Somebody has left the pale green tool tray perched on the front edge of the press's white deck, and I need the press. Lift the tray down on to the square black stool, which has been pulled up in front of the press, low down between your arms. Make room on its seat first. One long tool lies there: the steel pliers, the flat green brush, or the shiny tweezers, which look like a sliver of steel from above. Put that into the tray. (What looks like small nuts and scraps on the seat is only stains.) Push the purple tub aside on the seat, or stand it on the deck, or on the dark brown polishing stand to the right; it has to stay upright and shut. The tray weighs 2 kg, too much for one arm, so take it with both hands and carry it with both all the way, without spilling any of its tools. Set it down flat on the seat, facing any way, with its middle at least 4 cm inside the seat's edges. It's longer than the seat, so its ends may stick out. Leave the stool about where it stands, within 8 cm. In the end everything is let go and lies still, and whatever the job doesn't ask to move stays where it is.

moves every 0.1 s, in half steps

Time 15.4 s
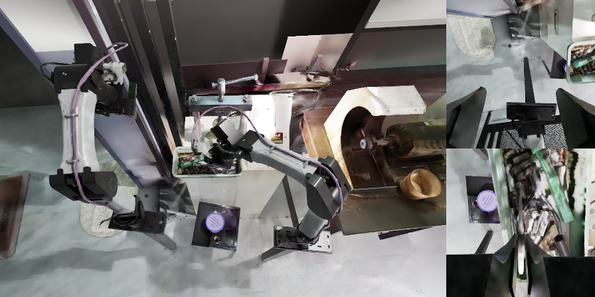C561 R496710347445583510508494599009 L418663370504589546600499492087

R482470524504478511492
R484474524504482511492
R484474530504484511492
R485474532504488513492
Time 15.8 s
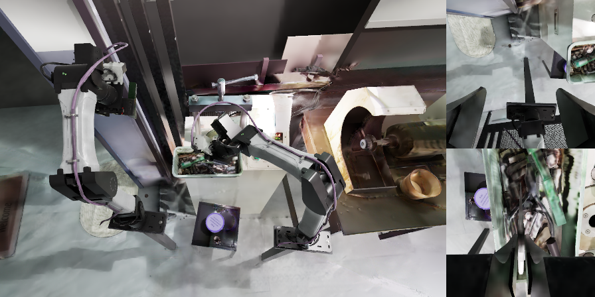C561 R496711350445583507503494600009 L418663370504589546600499492087

R484474528504488513492
R482474524504488513492
R480472525504488513492
R481472527504490513492
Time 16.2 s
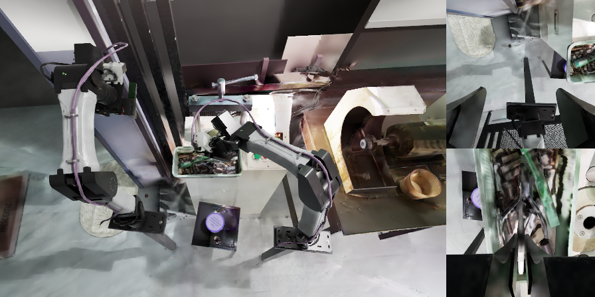C561 R496712353445583505501494600009 L418663370504589546600499492087

R484472522504490513492
R484472517504490513492
R483472512504492513492
R483470512504492513492
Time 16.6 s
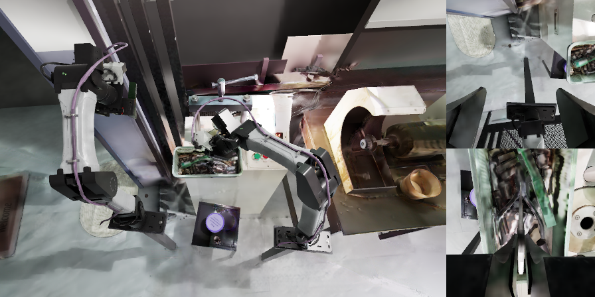C561 R496712354445584505501494600009 L418663370504589546600499492087

R483470512504492513492
R483470512504492513492
R484474509504494513492
R489484505503496510492
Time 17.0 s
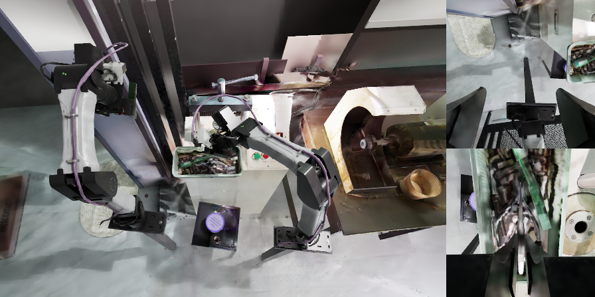C561 R494709355442581504498494600009 L418663370504589546600499492087

R492490502502498506492
R495490504
R495492506
R495492506
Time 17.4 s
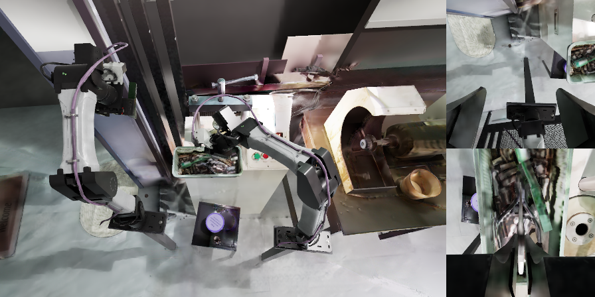C561 R494709354441581503497494600009 L418663370504589546600499492087

R495492506
R495492506
R497492505
R497494505
R499494504
R499496503
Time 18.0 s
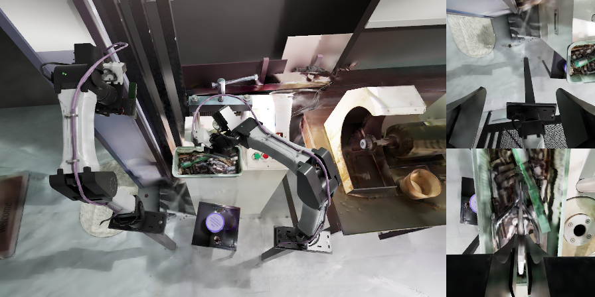C561 R493709355440580504497494600009 L418663370504589546600499492087

R501496502
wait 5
R502518499
R501538497
R503560495502500499492
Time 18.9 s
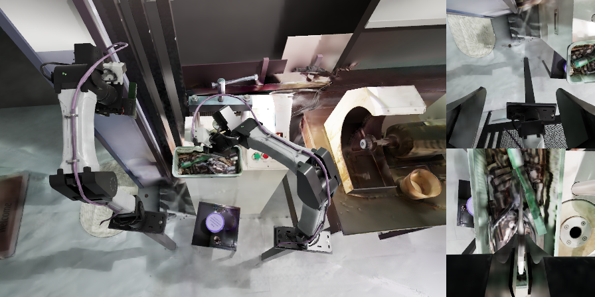C561 R492710356439579505498492600009 L418663370504589546600499492087

R507578489
R507578487 L518518484504500501460
R503572491 L534534467509502501460
R502560493 L534530467509502501473
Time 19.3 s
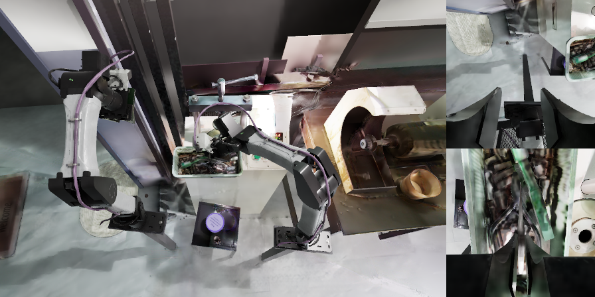C561 R493717355438578506498491600009 L422668366506590543599499488048

R504550492498500494492 L534520468518498503500
R504542492498500492492 L534522475520496504500
R507542489495500491492 L543542464518496505500
R510544486495500489492 L528526477516494504500
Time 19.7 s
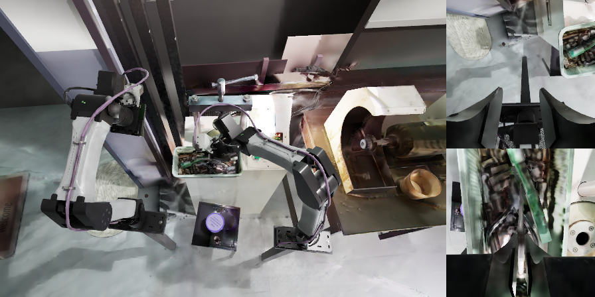C561 R492717356437577507498489599009 L430674358507588547599501484046

R512544486493500490518 L526526482518492503500
R513544488493500490518 L530530482520492502500
R513544488493500490515 L541548469518494503500
R512536490495500491500 L528530477515494502500
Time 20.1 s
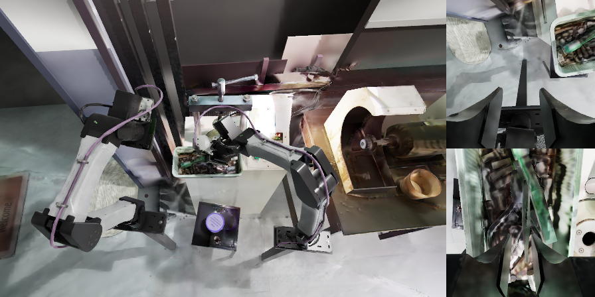C561 R493721355439579506498491600025 L437682352507586551598503481046

R506520494 L524526482517490501500
R501504497 L526532483517490501500
R497498499 L537550470518492503500
R497498499 L525534478515490502500
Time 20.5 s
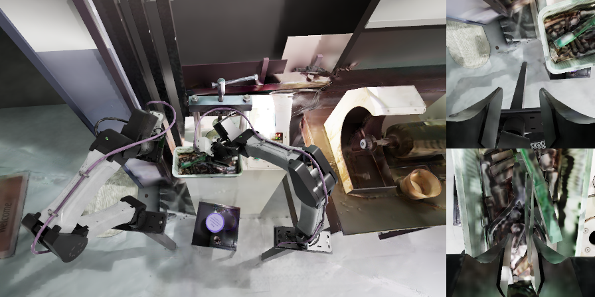C561 R494723355441580505498492600025 L443689346508584554597506477046

R497474497 L522532483516488499500
R499452496 L524536484518486498500
R499430498 L535550472516492499500
R499428498 L526536482514490498500
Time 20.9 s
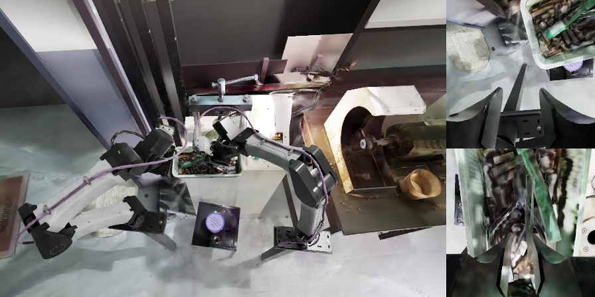C561 R494720355441580505498492600025 L449697339508582556596509473046

R506422498501506502500 L523534487516486497500
R515424493498514501500 L525540486518486497500
R519414492499520503500 L533554473516492499500
R515416495501518504500 L524540482514488498500
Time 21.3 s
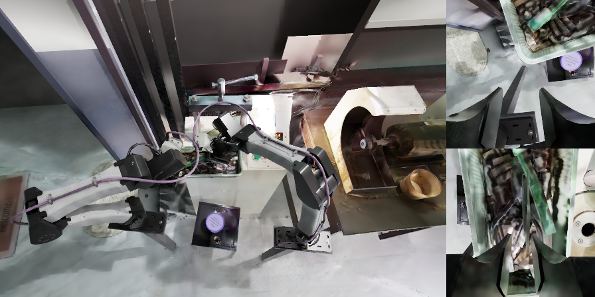C561 R495715355442581507502493600025 L455704333510580559595510471046

R516424497499524504517 L523540487513486496500
R520438496499530504517 L527546485513488496500
R524446497497534503510 L532562475515494500500
R522452495499530503500 L526546483512492498500
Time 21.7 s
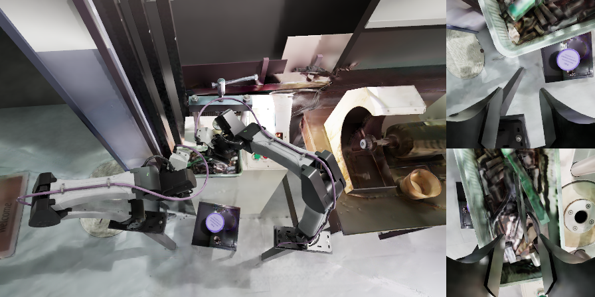C561 R496710356442580514514492599042 L460713328510579560594512469046

R523462493497530503500 L527544487513492496500
R527472492497532503500 L529548487515492493500
R529474491497536503500 L533560477513498496500
R522468495499530504500 L524548484511496496500
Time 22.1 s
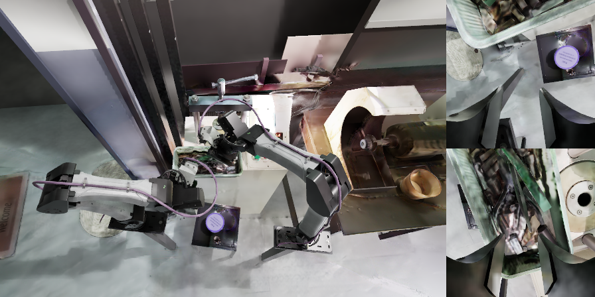C561 R500710355446582519527495596042 L465722323510578561593514467046

R515462502502532508500 L527548487513496494500
R516462504502534508500 L529552487513498494500
R518464503502536508500 L531566478513502496500
R514464504505530509500 L523550487511500496500
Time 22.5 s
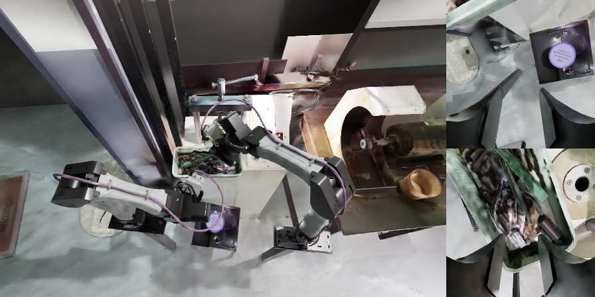C561 R503709355450583525539496592042 L470732318512577562592514464046

R514464504505532509500 L526550488510500493500
R516466505505534509500 L527554487512502492500
R518466505505538509500 L527570479511506496500
R514466506505532509500 L519554488511504496500
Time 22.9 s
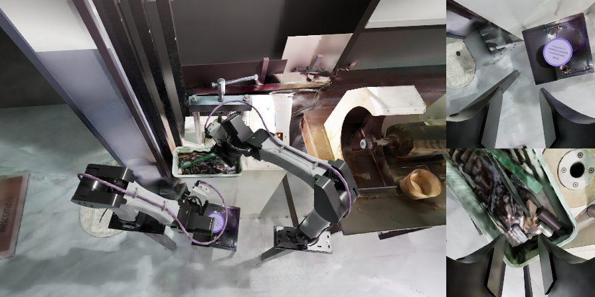C561 R506709354453583532552496586042 L474742313515577563590515460046

R514466506505532509500 L522552489510504493500
R517468507505534509500 L524556490510506491500
R520470504505538509500 L522572485509510495500
R516468505505532509500 L514556491509506495500
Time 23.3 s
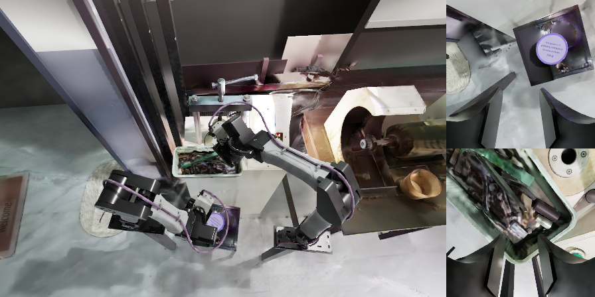C561 R508709354458583537563497578042 L478753309519576562588515456046

R514468506505532509500 L519556492508508493500
R517468507505534509500 L518560490506510492500
R521470506505538509500 L515576489506512494500
R516470505506532506500 L508556493507510496500
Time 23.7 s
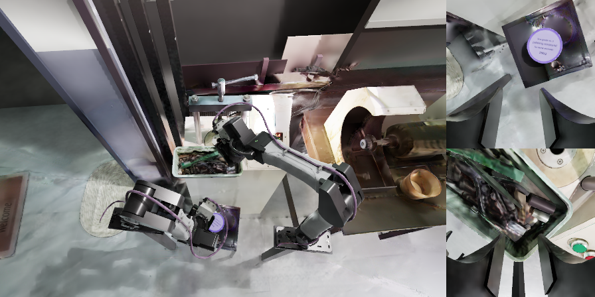C561 R510708355463583542573498568042 L481764306523576561586512451046

R518472503506534506500 L511558495505512494500
R520474504504536507500 L512562492505516494500
R526476502504540507500 L508580491504518499500
R524474503504532507500 L503558495504516499500
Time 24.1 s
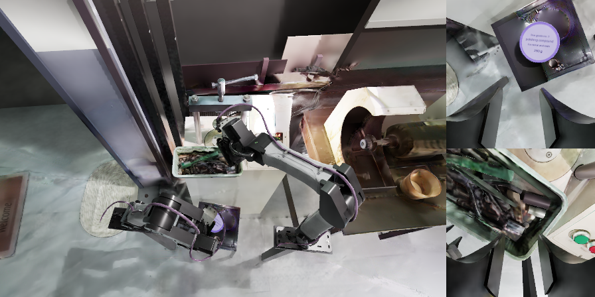C561 R512709355469583547582498557042 L482775304528576559583512446046

R525476501504534505500 L508556493501516496500
R527478500504536505500 L515562489498518492500
R531482499501540504500 L505578488497520497500
R535484498501542504500 L501584489497522497500
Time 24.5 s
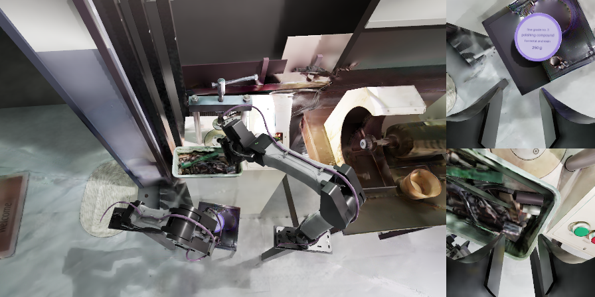C561 R514709356475582552589499545042 L481786304532576556579511440046

R537486497499544503500 L511582488494524494500
R538488494498544501500 L515580487493524490500
R540492494498544501500 L512580490491522490500
R538492494498542501500 L509576495491522490500
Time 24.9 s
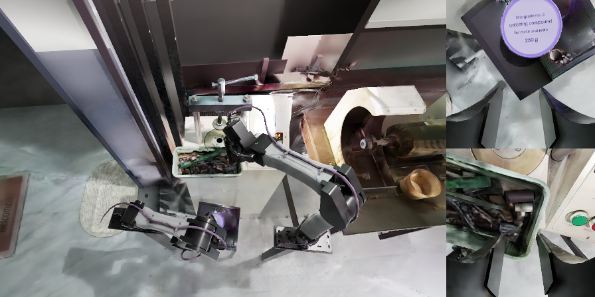C561 R517709356483582555596501528042 L480801302539578549572506431046

R536494495498538501500 L506566498493518492500
R536496495497534499500 L505556503493516492500
R532494494497526497500 L510532499496512493500
R530498497497522497500 L509526501498508494500
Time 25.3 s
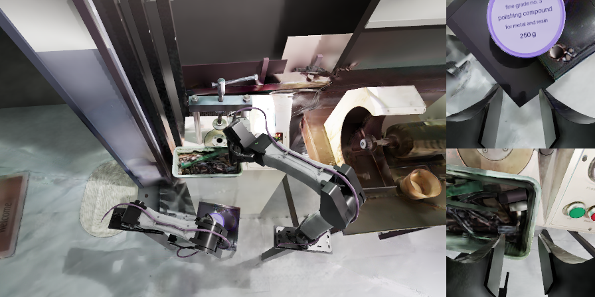C561 R519709356489582556599502517042 L481809301545578543568501427046

R529498499499520496500 L505524503499506496500
R528500502499520496500 L498530507
R527502500498518494500 L486530510501504504500
R527504500496518495500 L488524510
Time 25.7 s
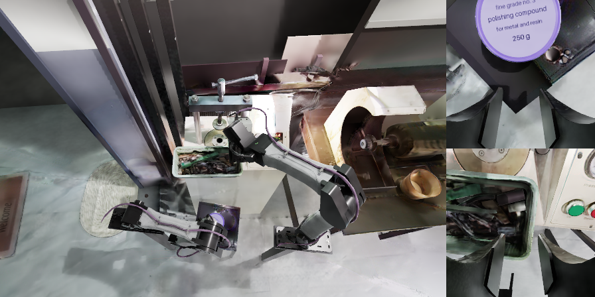C561 R519709356490582556599504512042 L482813301547578541566499425046

R527506500496516493500 L490522509
R527506500496516493500 L488522510501504502500
R528504502496516493500 L486524510
R528500502498514494500 L485520511
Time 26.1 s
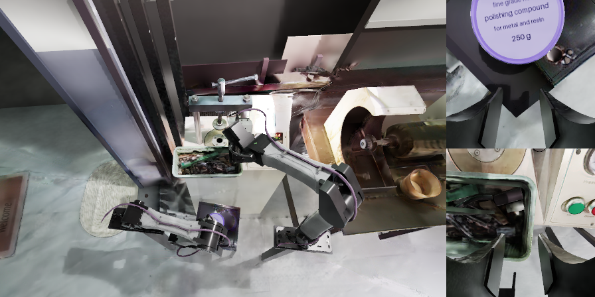C561 R520711356492583556600503509042 L482816302548578540565498424046

R526498502498512494500 L488512508
R525498501498512494500 L492506507
R525498501498512494500 L490504507
R525498501498510494500 L488506508
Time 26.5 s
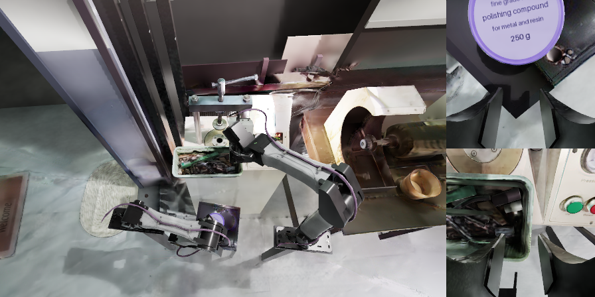C561 R521711356494583555600503506042 L482817301549578539565498424046

R521496502498508494500 L488506508
R513496500499506496500 L488504508
R504494501 L493502504
R499492503 L497500503
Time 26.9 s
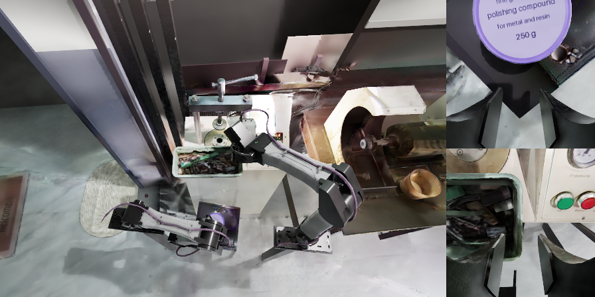C561 R524711356498584554600500503042 L481817302548578540565499424046

R495492504
R493492504
R495494504
R496496501
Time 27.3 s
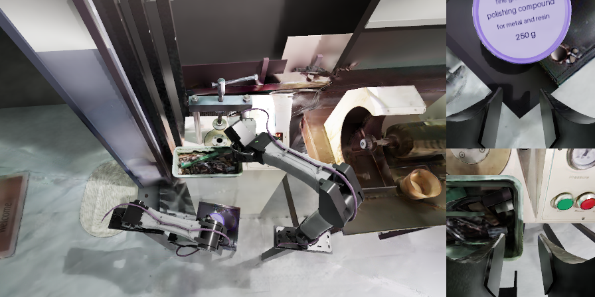C561 R523710356498584555600500503042 L481817302548578540565499424046

hold
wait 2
L507520508506500494500
L517540514511498488500
L530552524516498485500
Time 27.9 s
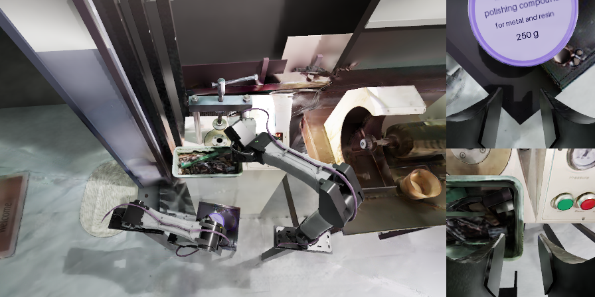C561 R523710356498584555600501503042 L481822303549577541565499424046

L541546531517498482500
L562516531513498481500
L573490532509498482500
L581472525507498483500
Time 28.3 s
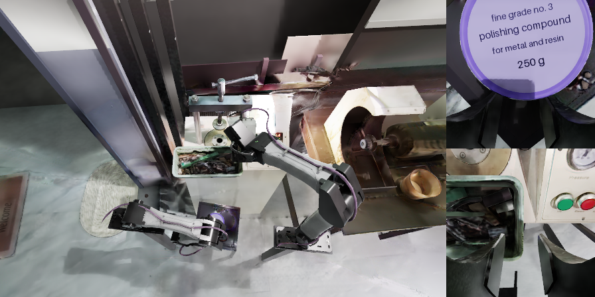C561 R523710356498584555600501503042 L486827308553572545566499425046

L591466518505500484500
L603464516504504484500
L616460523501504483500
L614464530500502487500
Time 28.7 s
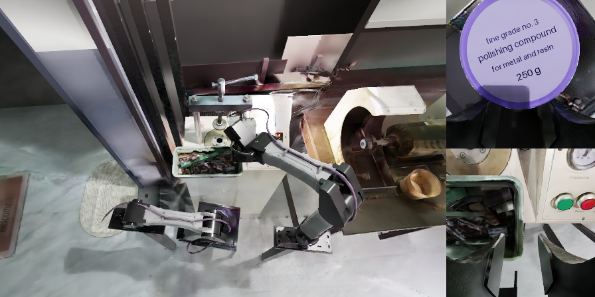C561 R523710356498584555600501503042 L495825313555568548567498426046

L607470534501504491500
L600476532500506494500
L596478533501508496500
L595476531501508496500
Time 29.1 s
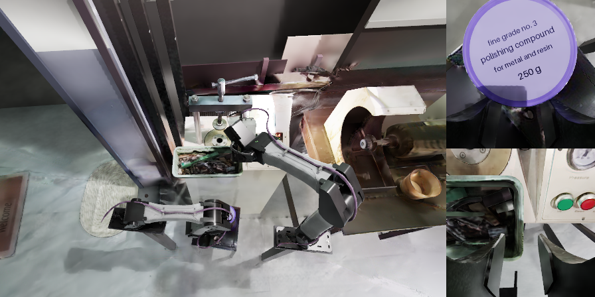C561 R523710356498584555600501503042 L505825319556567549567498426046

L595474531501506496500
L589472525501506496500
L582472523501506496500
L554456504500502492500
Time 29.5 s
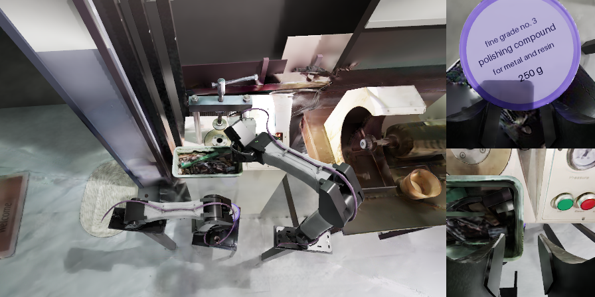C561 R523710356498584555600501503042 L509826322554570547565500424046

L535438483500500487500
L518428469502500487500
L515392466502498485500
L519360467501496483500
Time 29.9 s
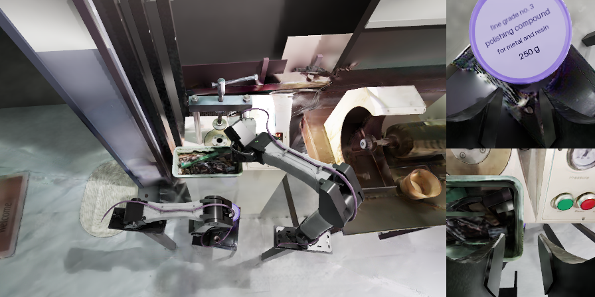C561 R523710356498584555600501503042 L504819318553572546564502423046

L527332479497490484500
L540320486495484483500
L527328485493478490500
L498342482490476501500
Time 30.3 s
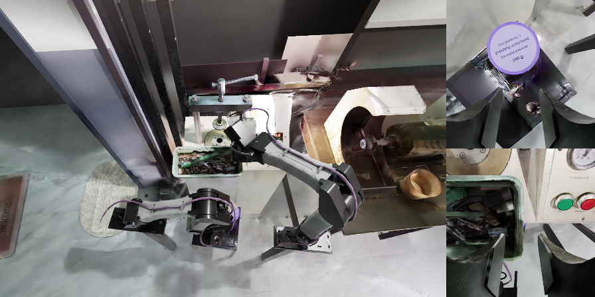C561 R523710356498584555600501503042 L508791316555569547567496426046

L469358482488474510500
L452368486486472517500
L438378490486470521500
L430384490486470523500
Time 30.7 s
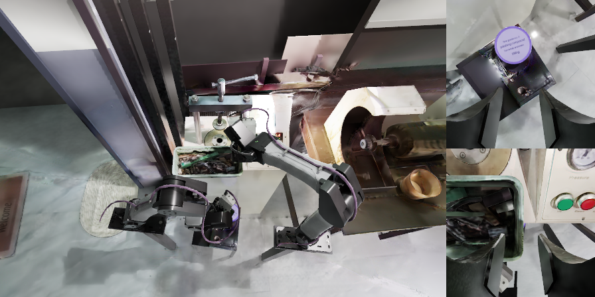C561 R523710356498584555600501503042 L506768314549573547575492435046

L419390494485470526500
L406396495484470530500
L396396501482470531500
L396392503480468529500
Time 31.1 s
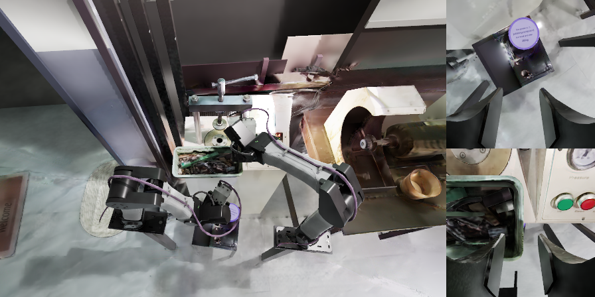C561 R523710356498584555600501503042 L497749314537580547583493445046

L399382512477464526500
L400376514476464524500
L389380522474462523500
L380384525472464523500
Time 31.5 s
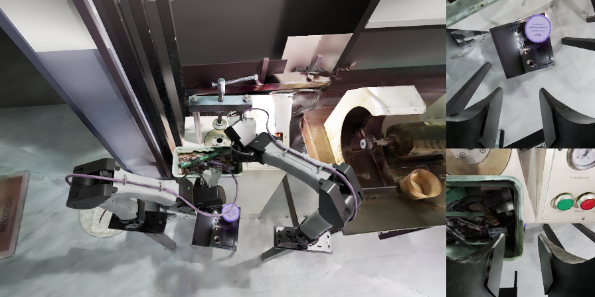C561 R523710356498584555600501503042 L487730320525585545592493462046

L372394533469462522500
L373398537469464520500
L387418535472472517500
L403436530475482514500
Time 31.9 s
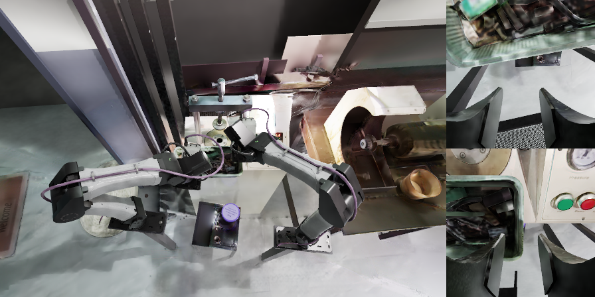C561 R523710356498584555600501503042 L472716331510591540599495487046

L416448526476488512500
L440458510481496508500
L452462519484498503500
L455468531486498502500
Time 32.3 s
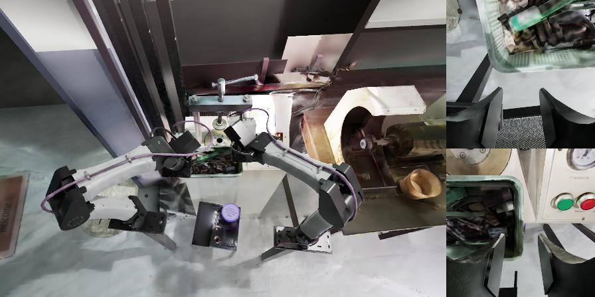C561 R523710356498584555600501503042 L462712338503594533600498496046

L453470544485492500500
L463474537487496500500
L479484525489502499500
L489490518491506499500
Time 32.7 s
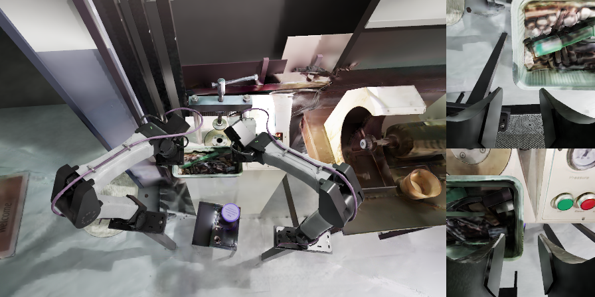C561 R523710356498584555600501503042 L455711347499596529600500503046

L495492518493506498500
L498490520495504497500
L502486518
L505486517500502494500
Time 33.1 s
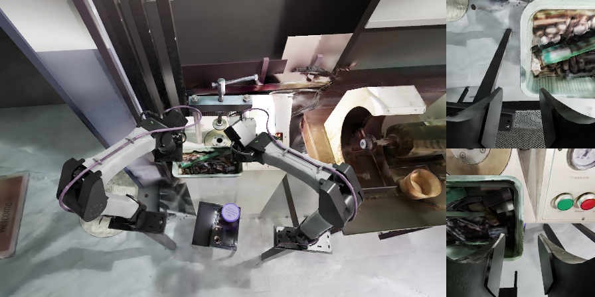C561 R523710356498584555600501503042 L453712350497597525600502503046

L507486517500502494500
L508486519502502493500
L508484520502502493500
L508482519502500493500
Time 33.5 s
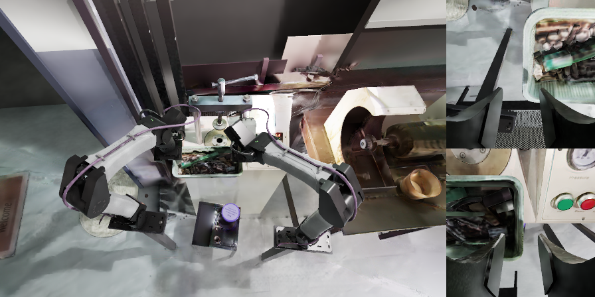C561 R523710356498584555600501503042 L452713352497597524600502504046

L510482514502502493500
L511482509502502493500
L512482505502502493500
L512480505504502492500
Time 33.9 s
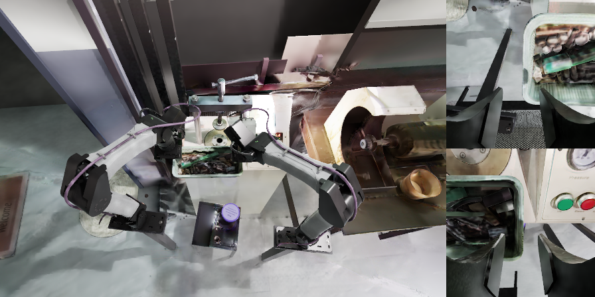C561 R523710356498584555600501503042 L452713353497597524600502504046

L512480505504502492500
L512480505502502493500
L509482503503502495500
L504488499
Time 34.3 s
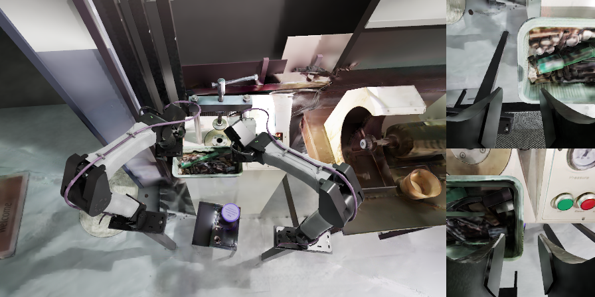C561 R523710356498584555600501503042 L454711354500597525600499503046

L500494494
L498496492
L498496494
L499496496
L499496496
L499498496
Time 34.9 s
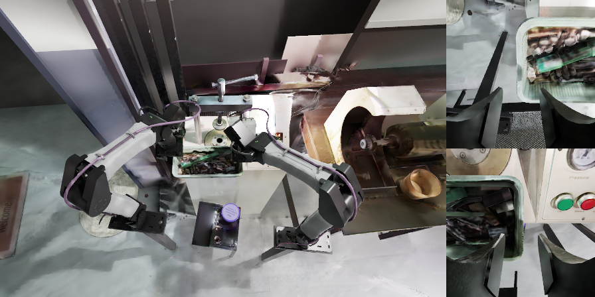C561 R523710356498584555600501503042 L454711354501597526600499503046

L499498496
hold
hold
hold
